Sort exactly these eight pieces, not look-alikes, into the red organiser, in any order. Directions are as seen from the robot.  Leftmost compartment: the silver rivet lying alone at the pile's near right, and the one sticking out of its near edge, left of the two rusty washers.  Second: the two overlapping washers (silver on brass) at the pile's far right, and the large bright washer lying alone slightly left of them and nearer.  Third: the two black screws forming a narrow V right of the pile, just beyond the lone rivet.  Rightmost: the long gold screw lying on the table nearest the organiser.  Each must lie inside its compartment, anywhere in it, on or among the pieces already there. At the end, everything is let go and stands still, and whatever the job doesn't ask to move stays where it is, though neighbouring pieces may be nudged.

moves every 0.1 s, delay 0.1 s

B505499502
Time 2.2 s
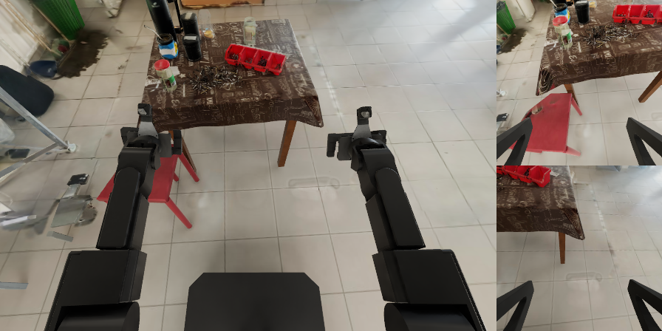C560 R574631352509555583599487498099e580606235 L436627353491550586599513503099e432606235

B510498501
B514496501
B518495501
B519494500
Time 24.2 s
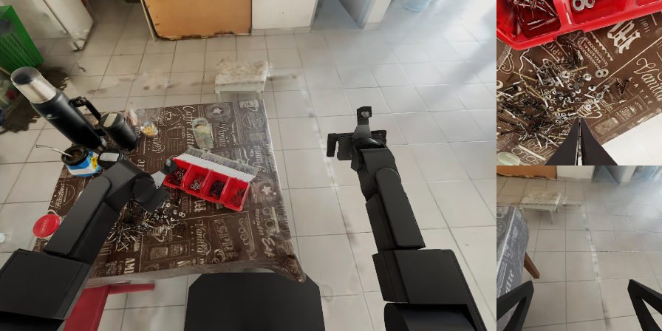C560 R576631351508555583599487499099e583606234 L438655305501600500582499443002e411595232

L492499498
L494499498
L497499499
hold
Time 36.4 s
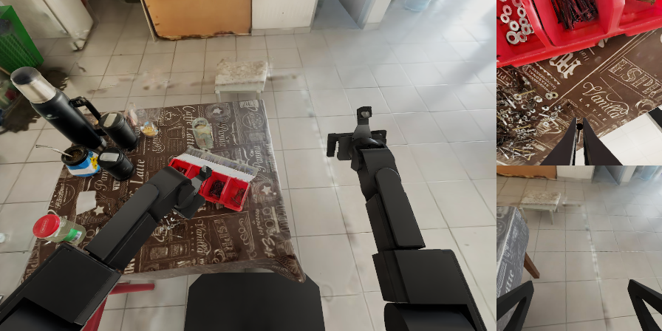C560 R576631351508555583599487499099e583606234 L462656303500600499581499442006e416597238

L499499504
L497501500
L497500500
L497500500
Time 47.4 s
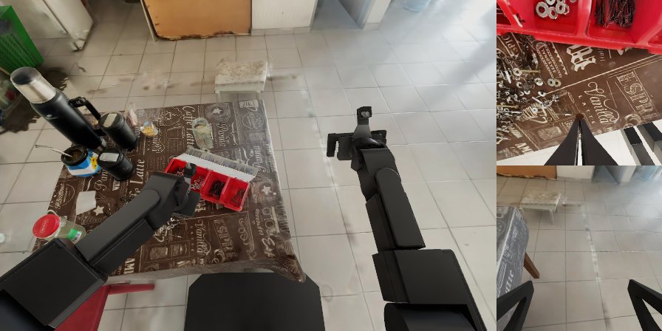C560 R576631351508555583599487499099e583606234 L458656300500600500597499476002e409592242

L495498501
L496498500
L498499501
hold
hold
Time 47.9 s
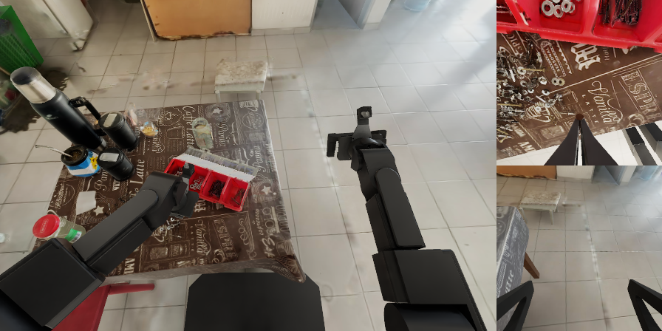C560 R576631351508555583599487499099e583606234 L457656300499600500597500476002e409592242

L508497511
L516494523
L527495540
L537499547e531501550
L538506545e534498551
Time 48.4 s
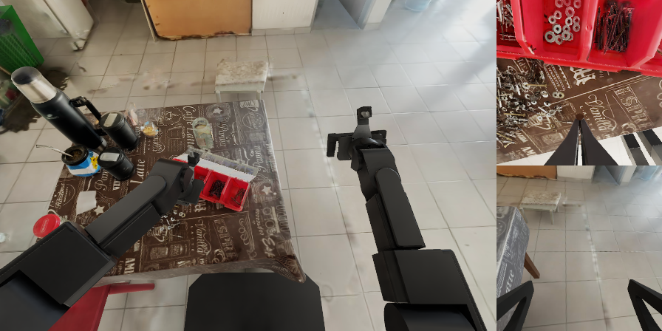C560 R576631351508555583599487499099e583606234 L462654310500600501597500477002e414592250

L532510544
L525522532
L519531520
L509531506496499501498
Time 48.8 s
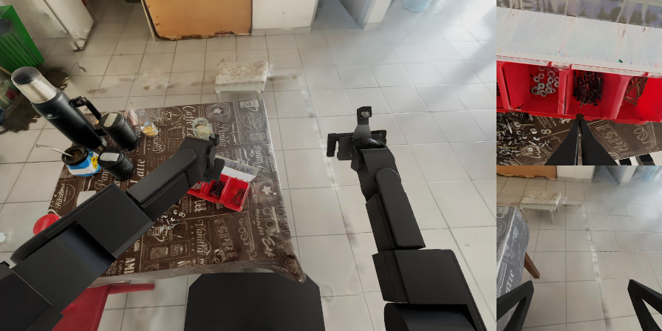C560 R576631351508555583599487499099e583606234 L473657326500600503597500476002e425591265

L503527499496499501498
L504516501
L505510502e506497509
L508505502e504497508
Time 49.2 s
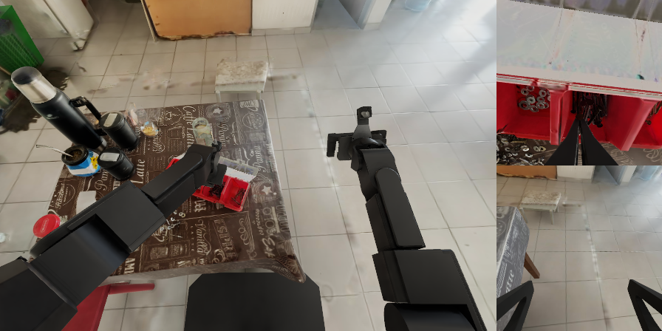C560 R576631351508555583599487499099e583606234 L473666326500600500597500477002e430592267

L504501503
L503500502
L503500502
L503500502
L503500502
L504500502
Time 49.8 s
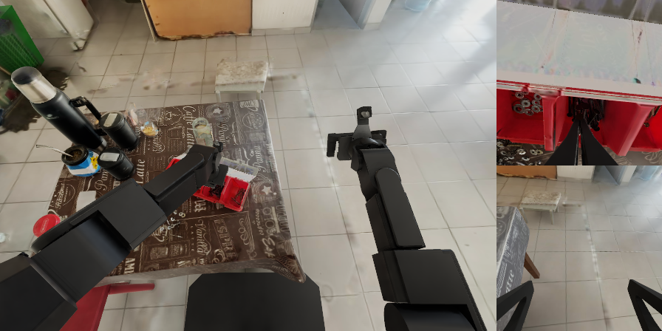C560 R576631351508555583599487499099e583606234 L474667326500600499597500477002e430592269

L504500501
L504500500
hold
hold
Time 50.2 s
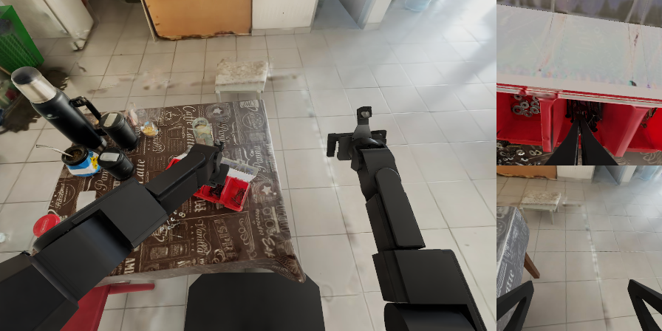C560 R576631351508555583599487499099e583606234 L475667327500600499597500476002e431591269

L501501500500500500514
L500501500500500500509
L500500500500500500507
hold
hold
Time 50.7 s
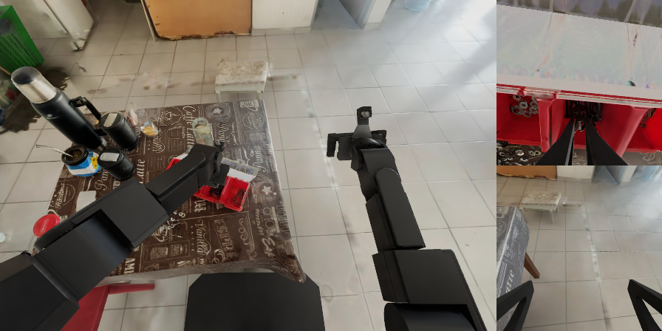C560 R576631351508555583599487499099e583606234 L475667326500600499597500476011e431592269

hold
L500494500
L500488500
L498475500501502500510
L494466500502503500510
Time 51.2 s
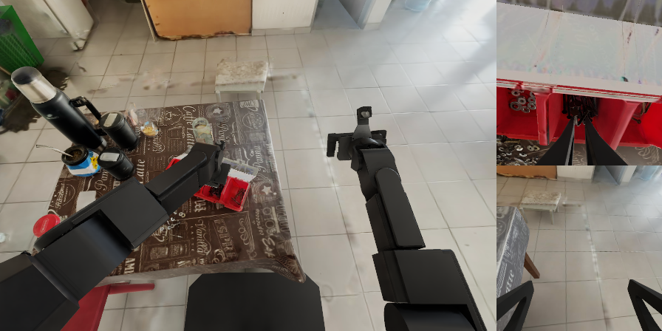C560 R576631351508555583599487499099e583606234 L476664325500600497597499477012e429591269

L470470494503504500507
L452479486502506500500e448482484
L440491477500505501500e443479478
L437501472500506502500
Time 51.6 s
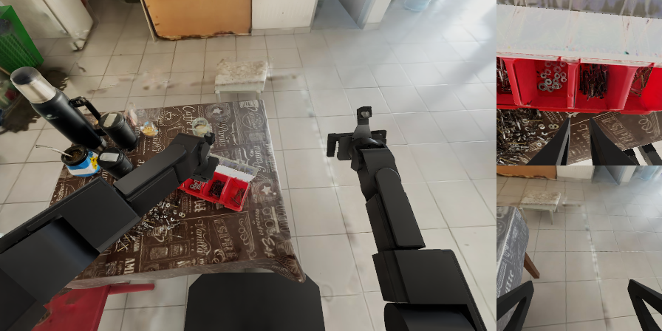C560 R576631351508555583599487499099e583606234 L466653324501600500596499471020e417586266

L445504467499507500500
L444503468499506501500
L451512470500505501500
L462524470500505501500
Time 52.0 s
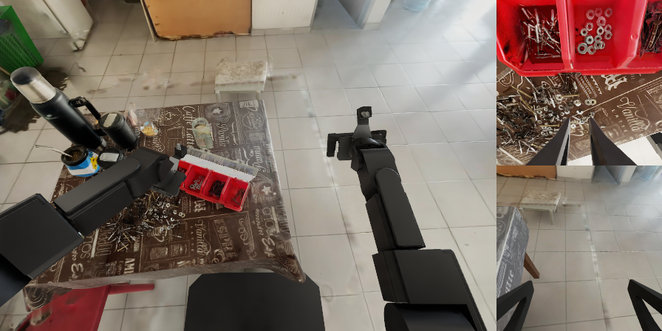C560 R576631351508555583599487499099e583606234 L445655314500600501592500461020e401580256

L485535469497505500500
L497539473497504501500
L501532480497503502500
L506526482497503500500
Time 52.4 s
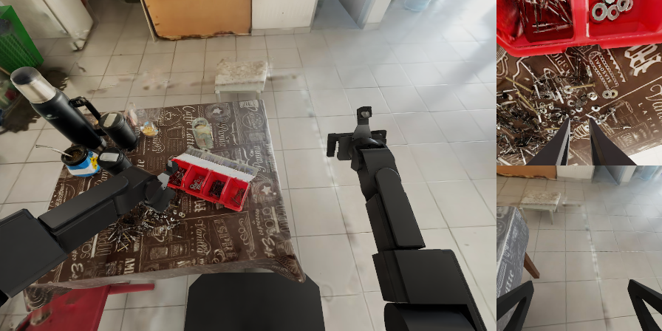C560 R576631351508555583599487499099e583606234 L439665307500600502589501455020e397579251

L504519487
L499516488
L500512489
L501510489
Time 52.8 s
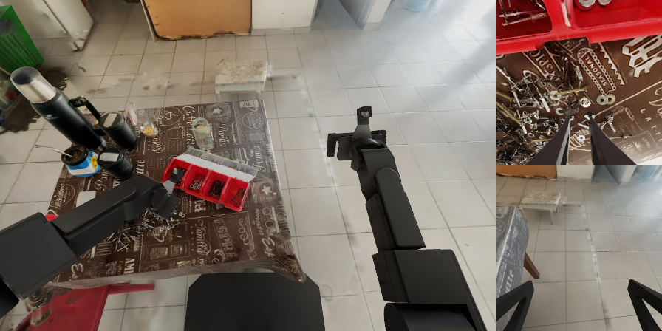C560 R576631351508555583599487499099e583606234 L441670305500600501589500454020e400581251

L500508491
L499507491
L500506491
L500505492
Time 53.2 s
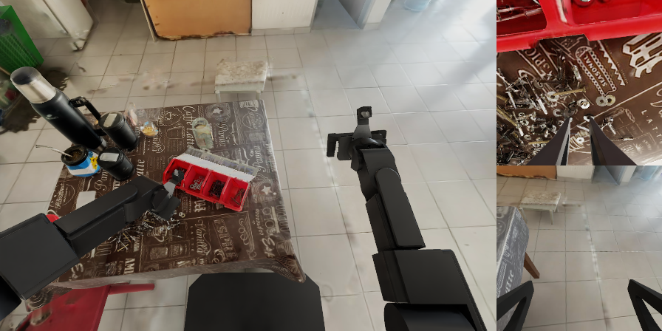C560 R576631351508555583599487499099e583606234 L441671305500600501589500454020e400581251

L500505491
L500505492
L501504494
L501502498
L500501499
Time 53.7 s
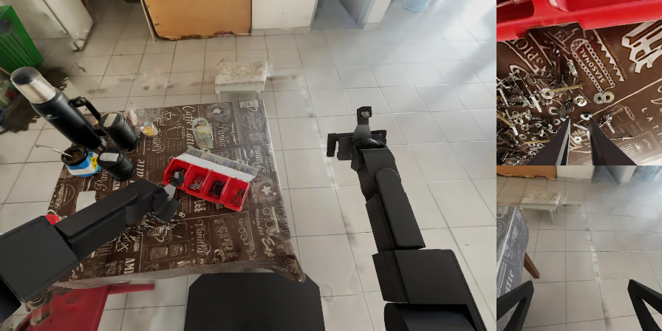C560 R576631351508555583599487499099e583606234 L441672303500600500589500453020e400582251

L499501499
L499501499
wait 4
L500503498
L502505497
L503507496
L504507497
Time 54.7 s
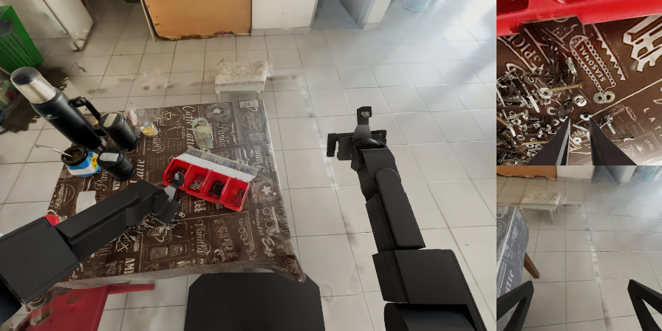C560 R576631351508555583599487499099e583606234 L441673302500600500588500453020e400582250

L503505498500501500500
L502504498
L502502499
L502502499
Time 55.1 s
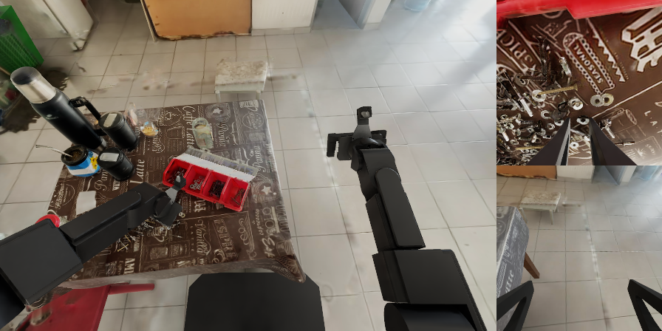C560 R576631351508555583599487499099e583606234 L441675301500600500588500453020e401583250

L502501500
hold
L502500500
L502500500
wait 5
L502502499
L502503499
L502504498
L499505499
L497504499
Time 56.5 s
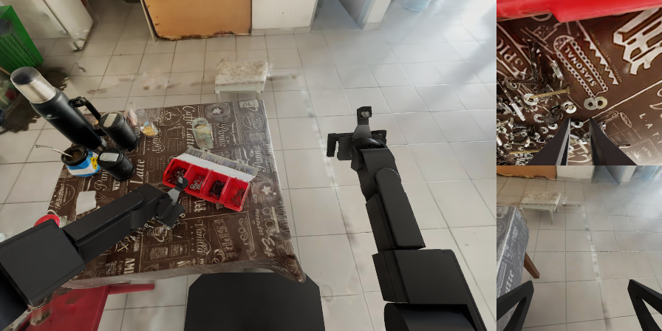C560 R576631351508555583599487499099e583606234 L443676301500600500588500452020e402584250

L497502499
L498502499499500501489
L498502500499500501489
L498502500500499501493
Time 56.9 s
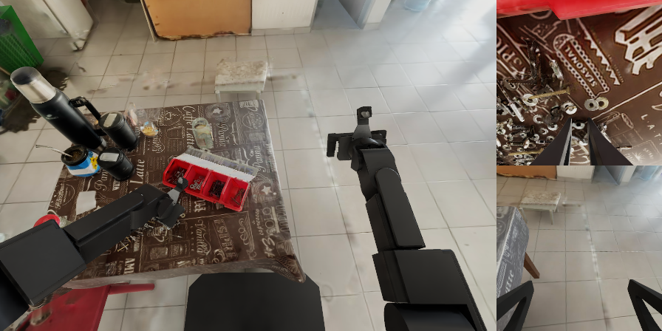C560 R576631351508555583599487499099e583606234 L443676301500600500588500452014e402584250

L498501500
L498501500
L499501500
L498502500
L498501500
L498501500
L498502500
L498502500
L498501500
L499501499
L498502500
L498499500500500500495
L498496500
L498491500
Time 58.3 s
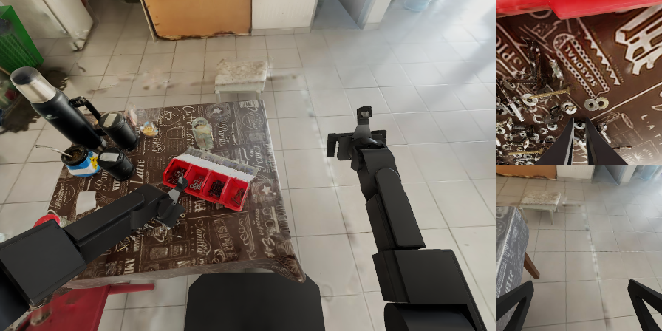C560 R576631351508555583599487499099e583606234 L443676301500600500588500453012e402584250

L498485500
L498474502501507500490
L494465502501514501490
L497455512502523501490
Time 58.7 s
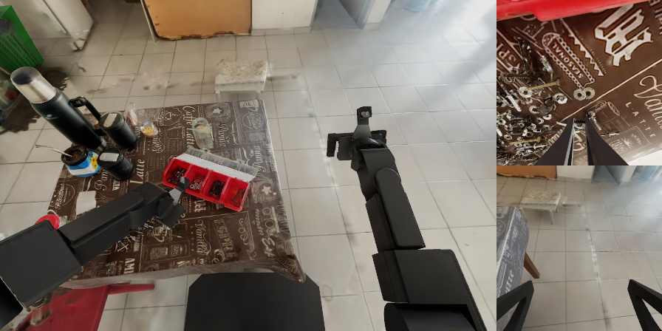C560 R576631351508555583599487499099e583606234 L444671299500600497585499447012e400582251

L504450523503530500490
L513458543504532499490
L516473550504532500490
L516489552502531501490
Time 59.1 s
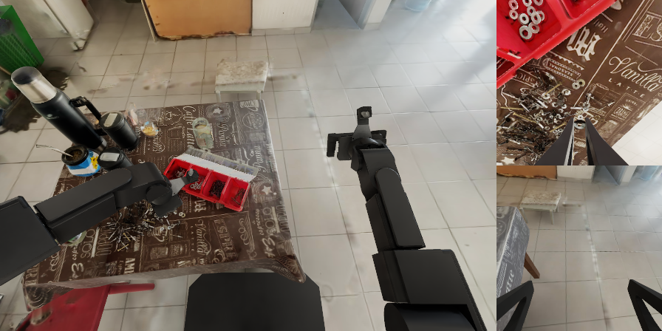C560 R576631351508555583599487499099e583606234 L448656306501600498554498416012e397573259

L521497551501530501490
L518506550501529502490
L516512549501529502490
L507522536501528502490e544492542
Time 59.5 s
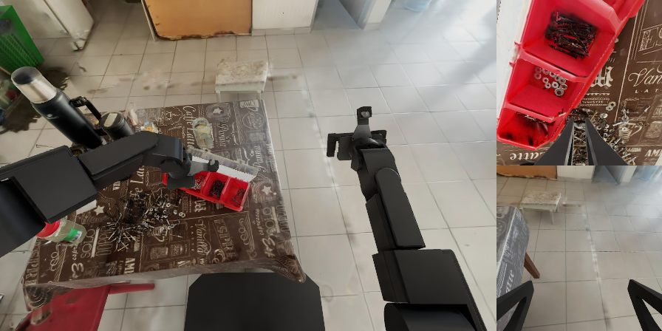C560 R576631351508555583599487499099e583606234 L458657323501600499507499400012e409569279

L501528524500528502490e542493534
L495525510499521502490
L493520504499516503490
L494509508501508502490
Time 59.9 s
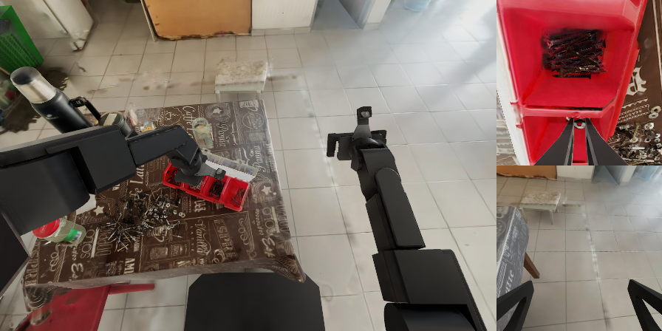C560 R576631351508555583599487499099e583606234 L461668329501600498469499405012e424567291

L495504509
L498500509
L498497507
L498496507
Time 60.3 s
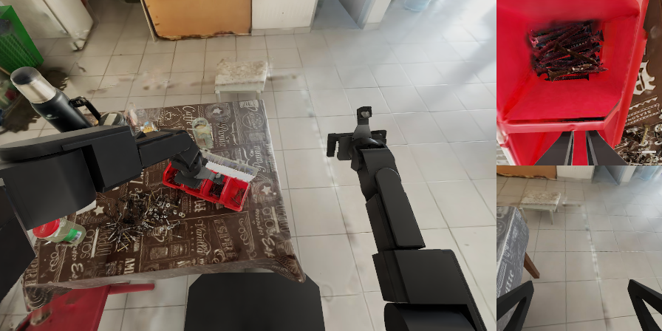C560 R576631351508555583599487499099e583606234 L460671330500600498465498406012e427567293

L499496507
L499496507
L499496507
L499496506
L499498504
hold
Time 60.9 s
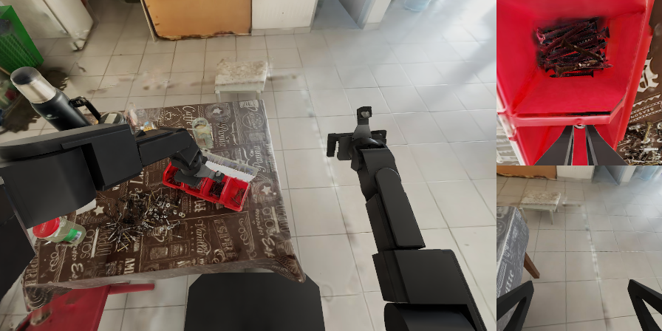C560 R576631351508555583599487499099e583606234 L460670331499600499465499406012e427567293

hold
hold
L499500501500500500514
L499500501500500500510
L499500501500500500508
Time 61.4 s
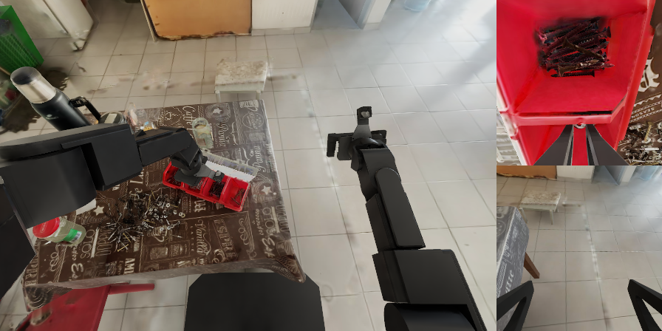C560 R576631351508555583599487499099e583606234 L460670331500600499465499406016e427567293

hold
hold
hold
L499494500
L500488499
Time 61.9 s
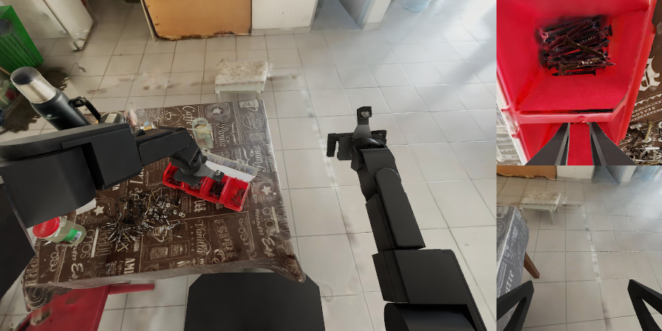C560 R576631351508555583599487499099e583606234 L459670331499600499465499406020e427566293

L501475497
L498466496501501498500
L482465481501503498500
L472469464501504498500
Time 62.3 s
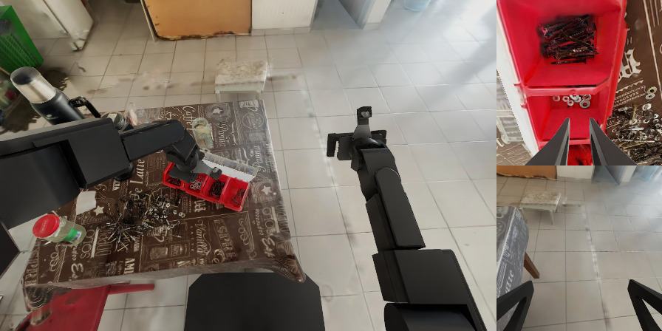C560 R576631351508555583599487499099e583606234 L457661330497600499465499406020e419564291

L467495449500504498500
L473521440498504498500
L489537446496505499500
L503538461496505498500
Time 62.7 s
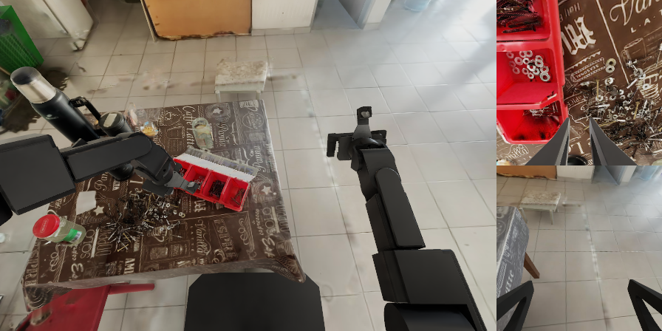C560 R576631351508555583599487499099e583606234 L444659316498600502462501408020e403561280

L506528480498503499500
L507523487
L507518488
L504517486
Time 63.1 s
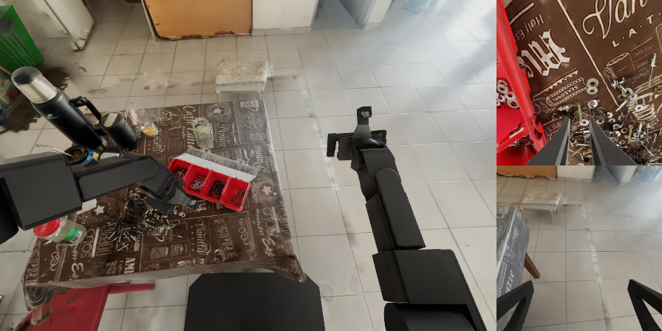C560 R576631351508555583599487499099e583606234 L446668310499600502458501409020e405565278

L503513488
L503510490
L504507491
L504506491
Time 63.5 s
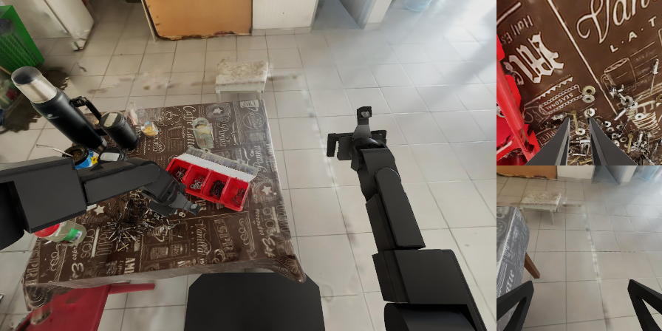C560 R576631351508555583599487499099e583606234 L445671309499600501458501409020e406567278

L504506491
L504506491e501507495
L504506491
L505504493
L502500500
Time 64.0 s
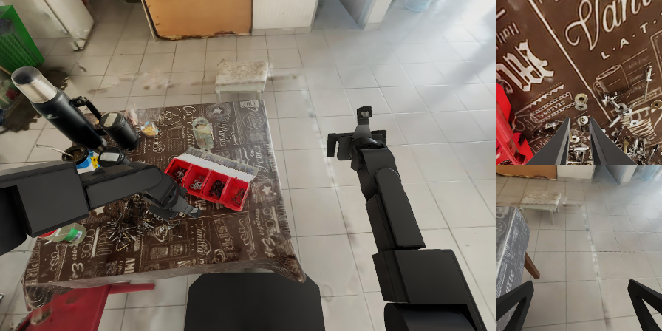C560 R576631351508555583599487499099e583606234 L446673306499600500458499409020e406568277

hold
hold
hold
hold
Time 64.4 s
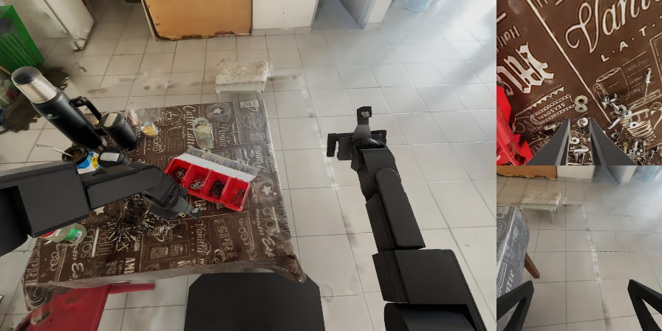C560 R576631351508555583599487499099e583606234 L446673307499600500458499409020e406569277

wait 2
L501502499
L502504498
L503505497
L503506495
L502506495
L501505495
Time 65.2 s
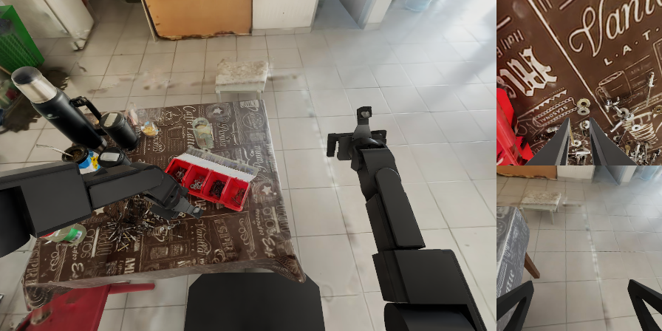C560 R576631351508555583599487499099e583606234 L447673307499600500458499409020e407569277

L501504496
L501504496
L501504496
L500503496
L500502497
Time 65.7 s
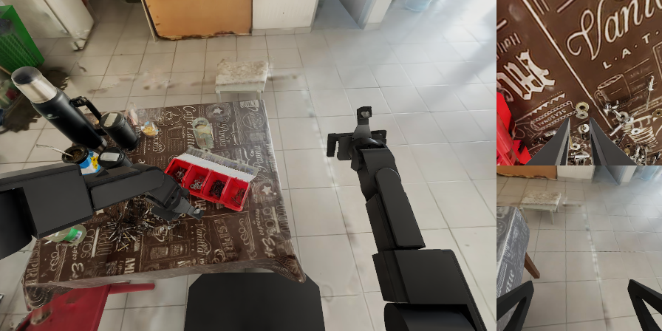C560 R576631351508555583599487499099e583606234 L448674306499600500458499409020e407570277

L500501499
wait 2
L500502499
L500503499
L501504499
L500504499
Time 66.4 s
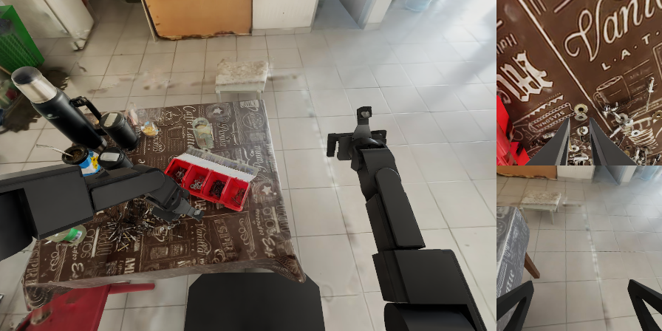C560 R576631351508555583599487499099e583606234 L448675306499600500458499409020e407570277

L500504499
L499505498
L499504498
L499502498
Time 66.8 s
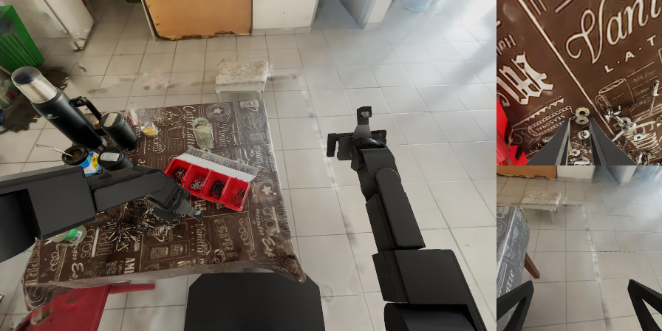C560 R576631351508555583599487499099e583606234 L448676306499600500458500409020e408571277

L499501499500500500488
L499501499500500500488
L499501499500500500494
hold
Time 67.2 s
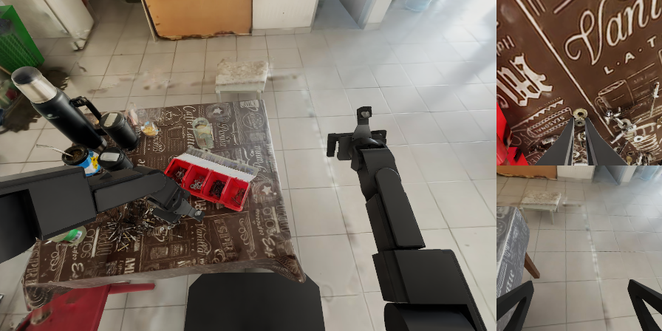C560 R576631351508555583599487499099e583606234 L448676306499600500458500409011e408571277

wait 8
L499498499
L499496499
L501490499
L500485500
L500473502
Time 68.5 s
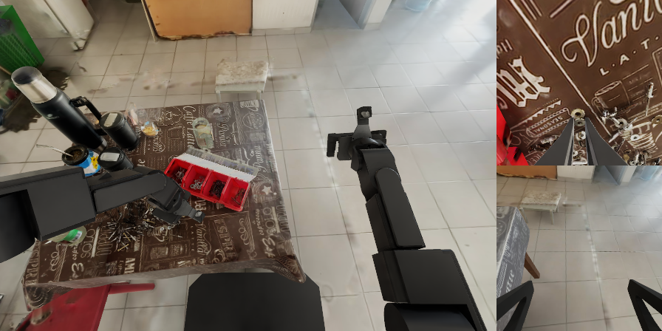C560 R576631351508555583599487499099e583606234 L448675305499600499457499410011e407570276

L500463506
L506453518502498498500
L511446531503498498500
L519457552505498498500
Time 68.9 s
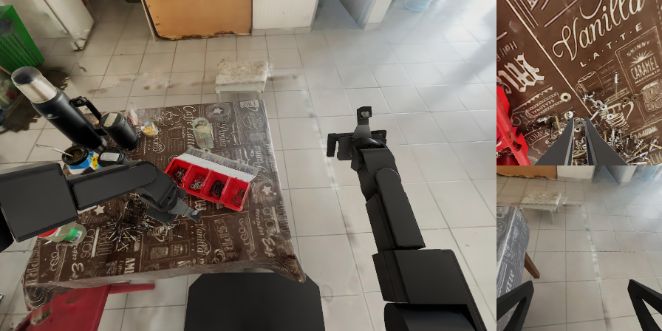C560 R576631351508555583599487499099e583606234 L448664303497600495459495409011e403566276

L522473560505498498500
L525496561503497499500
L528507558502497499500
L514519544501496501500
